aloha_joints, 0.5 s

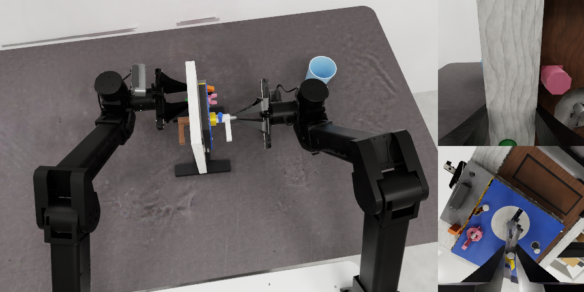R joints 6 132 74 56 -82 143, 451 -86 123, 4 100 -1, -83 3 -56, 9. L joints -13 151 111 41 81 0, 528 21 126, -4 -100 1, -100 4 -1, 43. Camera 149 -6 747, 35 -4 -94, -14 -99 -1
[-0.222, 2.641, 1.945, 0.724, 1.415, -0.008, 0.49, 0.103, 2.309, 1.294, 0.970, -1.431, 2.489, 0.11]

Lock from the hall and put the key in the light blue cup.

[-0.222, 2.644, 1.945, 0.710, 1.415, -0.007, 0.00, 0.100, 2.314, 1.297, 0.973, -1.426, 2.859, 0.00]
